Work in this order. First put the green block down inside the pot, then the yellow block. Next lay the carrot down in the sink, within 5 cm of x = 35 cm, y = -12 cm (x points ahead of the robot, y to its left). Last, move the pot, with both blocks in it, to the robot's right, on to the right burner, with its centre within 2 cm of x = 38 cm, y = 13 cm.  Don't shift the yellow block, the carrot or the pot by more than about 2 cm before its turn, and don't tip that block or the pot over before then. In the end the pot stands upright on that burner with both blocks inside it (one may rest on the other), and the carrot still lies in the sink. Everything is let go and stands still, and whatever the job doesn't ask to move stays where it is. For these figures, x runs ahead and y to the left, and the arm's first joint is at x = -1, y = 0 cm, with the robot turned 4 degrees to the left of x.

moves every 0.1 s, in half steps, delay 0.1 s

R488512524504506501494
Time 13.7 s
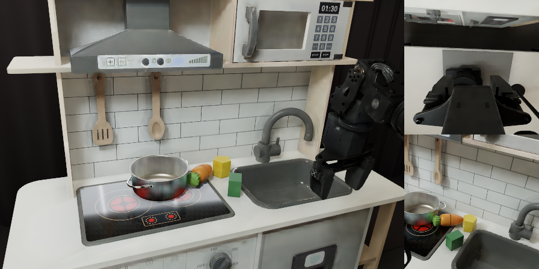C522 R551560355501599513409506459051

R478522551511514500494
R479520544508510497500
R478524543507508498500
R471526556513512501500
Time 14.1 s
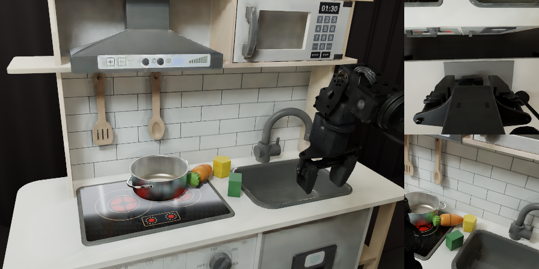C522 R546563363500598520406506468046

R468530561511516500500
R479522541506508497500
R478520543507508498500
R472520557513514501500
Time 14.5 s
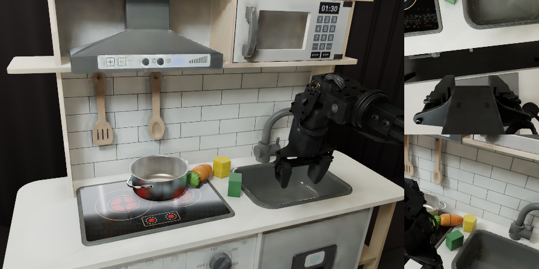C522 R541567373500596526403506478046

R465524564514514503500
R477516544511508500500
R477516544510508498500
R471516558514514503500
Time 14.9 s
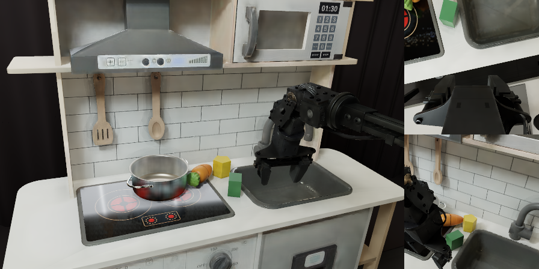C522 R536571383502594533401506487046

R466520567514514503500
R475514546511508500500
R474516544511508500500
R468516556514512503500
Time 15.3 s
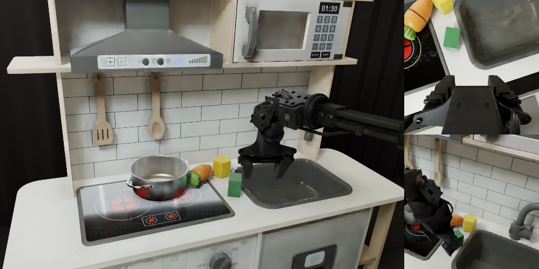C522 R531575393503592540400505498046

R467520557513512501500
R474518547510508501500
R479514538508506500500
R483512531508506500500
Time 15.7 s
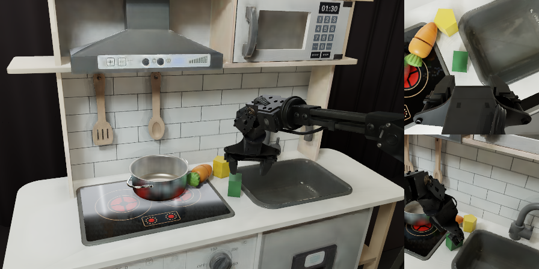C522 R526578403506589545400503506046

R483510526507504501500
R488508521507504501500
R489504520507502501500
R490502516506502500500
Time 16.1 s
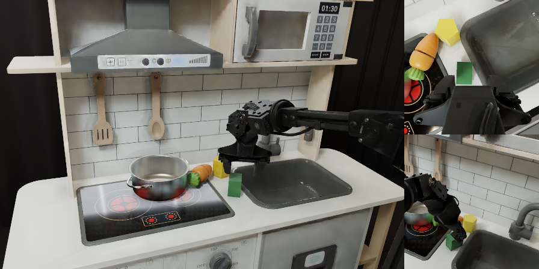C522 R525581406507588547401502510046

R490502516506502500500
R489502517507502498500
R489502517507502501500
R490500510
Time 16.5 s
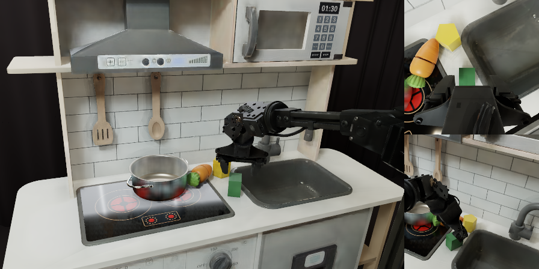C522 R523582409508587548401502513046

R494496506
R496496504
R496494504
R496494504
R496496504
R497496503
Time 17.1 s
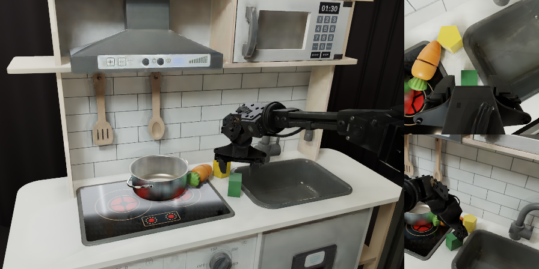C522 R523582409508587549401501513046

hold
hold
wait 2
R500512500500500497500
R501528499
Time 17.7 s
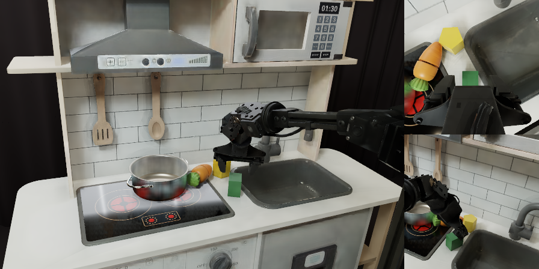C522 R523582410508586551401501513046

R503524497
R503526494
R501528496
R503530494494498497500
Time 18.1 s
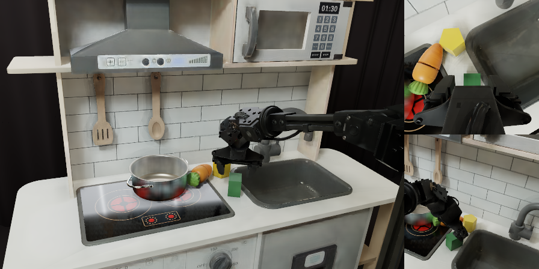C522 R522585411507585552401501513046

R503522494
R504518496
R506520497
R508522497497502497500
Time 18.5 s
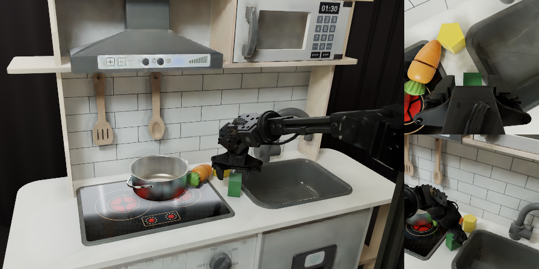C522 R522588410507586551401501512046

R511524497
R510518498
R508512497
R507508496
